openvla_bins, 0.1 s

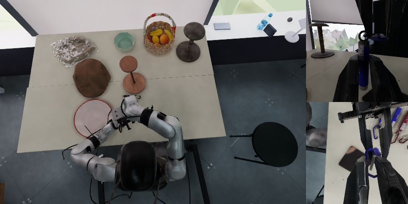R -97 63 813, -8 34 94, -31 -90 30, 12. L -90 59 857, 85 -51 -11, 47 85 -25, 12. Camera 989, 1 -30 -95

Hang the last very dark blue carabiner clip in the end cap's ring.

128 128 128 128 128 128 68 128 128 128 128 128 128 0
